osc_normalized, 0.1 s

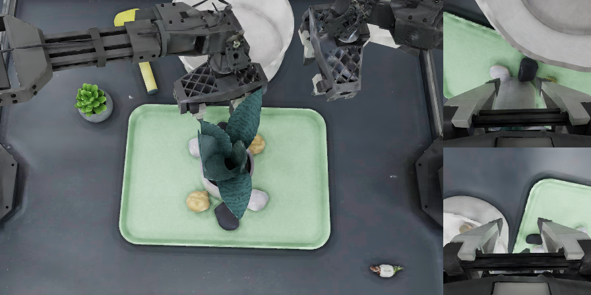R 175 -166 114, -2 12 -99, -98 -19 0, 54. L 117 0 71, -24 7 -97, 30 -94 -14, 54. Camera -152 1 791, 28 -1 -96, -1 -100 1

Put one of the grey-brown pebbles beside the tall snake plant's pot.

[0.057, 0.055, 0.015, 0.000, 0.000, 0.000, -0.76, 0.008, 0.044, 0.035, -0.001, -0.031, 0.117, -0.75]
